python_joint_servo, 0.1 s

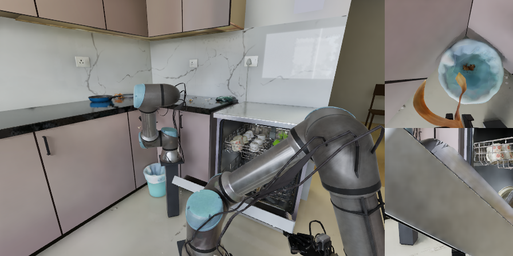R joints 47 -46 115 -84 -53 9, 388 -345 444, -16 97 -21, 99 16 0, 0. L joints 180 -128 137 -104 -87 190, -145 635 677, -5 9 -100, 99 -16 -6, 12. Camera -158 -838 1115, 24 92 -30, 97 -26 0
right.servo_j([0.822, -0.794, 2.000, -1.467, -0.928, 0.164])
right.gripper.move(0.000)
left.servo_j([3.141, -2.237, 2.384, -1.808, -1.525, 3.308])
left.gripper.move(0.012)

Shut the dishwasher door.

right.servo_j([0.940, -1.026, 2.017, -1.395, -0.775, 0.304])
left.servo_j([3.066, -1.993, 2.601, -2.250, -1.573, 3.203])
left.gripper.move(0.000)
